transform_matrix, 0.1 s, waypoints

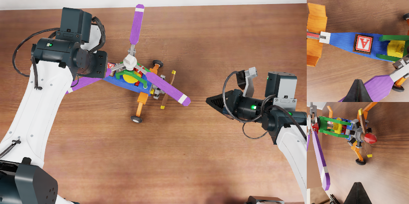R 301 -140 173, 42 76 -49, 0 -54 -84, 0. L 399 174 212, 40 -7 -91, -18 -98 0, 0. Camera 24 20 904, 36 0 -93, -3 -100 -1
right matrix: 0.908 -0.002 0.420 0.301 -0.353 -0.543 0.762 -0.140 0.226 -0.840 -0.493 0.173; gripper: 0.000
left matrix: 0.900 -0.178 0.398 0.399 -0.163 -0.984 -0.073 0.174 0.404 0.001 -0.915 0.212; gripper: 0.000

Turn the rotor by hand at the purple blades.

right matrix: 0.909 -0.003 0.417 0.301 -0.352 -0.544 0.762 -0.140 0.224 -0.839 -0.496 0.173
left matrix: 0.886 -0.196 0.420 0.417 -0.179 -0.981 -0.080 0.175 0.428 -0.004 -0.904 0.207
